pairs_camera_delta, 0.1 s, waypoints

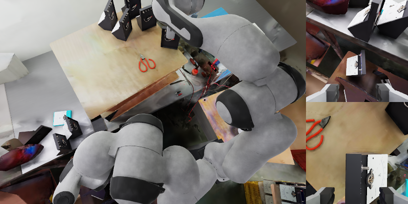R 93 -357 759, 2 35 94, 18 -92 34, 55. L -411 368 812, -34 7 94, 58 -77 27, 46. Camera 1014, 0 -33 -94

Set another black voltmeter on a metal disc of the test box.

R: position x=-2 y=+7 z=+9 rotation rx=+0.9 ry=-0.6 rz=+1.7 grip=+2 | L: position x=+0 y=-1 z=+0 grip=+2
